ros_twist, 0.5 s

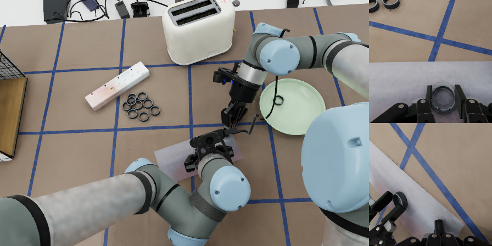R 517 -109 16, -61 36 -71, 45 -57 -68, 0. L 460 -35 23, 58 19 -79, 29 -96 -1, 31. Camera 181 -21 813, 42 4 -90, -3 -100 -6

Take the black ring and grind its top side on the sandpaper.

right_twist: {linear: {x: 0.000, y: 0.000, z: 0.000}, angular: {x: 0.00, y: 0.00, z: 0.00}}
right_gripper: {position: 0.000}
left_twist: {linear: {x: 0.013, y: -0.040, z: -0.001}, angular: {x: 0.00, y: 0.00, z: 0.00}}
left_gripper: {position: 0.000}
